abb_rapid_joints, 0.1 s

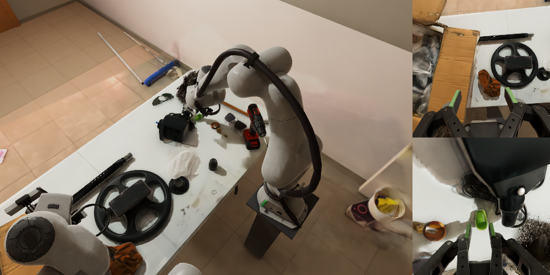R joints -7 27 -6 -126 16 161 -117, 578 -447 44, 17 1 -99, 99 4 17, 40. L joints 6 -62 5 -161 1 126 11, 347 364 396, 46 2 -89, 0 -100 -2, 90. Camera -98 266 1125, 40 -45 -80, -75 -66 0
T_ROB_R: MoveAbsJ [-7.4,26.7,-5.9,-125.9,15.6,161.1,-116.9], vmax, fine, tool0;
T_ROB_R: g_MoveTo 39.5;
T_ROB_L: MoveAbsJ [6.1,-62.2,5.3,-160.9,1.3,126.2,11.4], vmax, fine, tool0;
T_ROB_L: g_MoveTo 90.4;

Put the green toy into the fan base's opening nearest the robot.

T_ROB_R: MoveAbsJ [-8.2,28.5,-5.0,-125.0,16.3,162.2,-117.6], vmax, fine, tool0;
T_ROB_R: g_MoveTo 39.7;
